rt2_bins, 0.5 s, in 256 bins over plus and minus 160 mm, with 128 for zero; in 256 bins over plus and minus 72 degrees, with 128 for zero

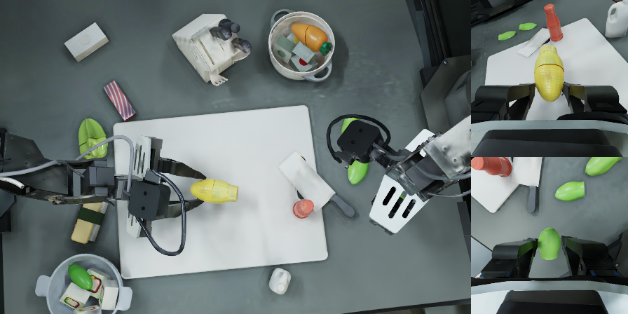R -137 -253 98, -8 -1 -100, 71 -70 -5, 31. L -74 50 68, -10 -84 -54, -92 28 -27, 30. Camera -186 6 846, 20 -3 -98, -15 -99 0

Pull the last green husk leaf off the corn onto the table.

0 125 107 80 124 128 126 156 128 129 99 136 149 136 255
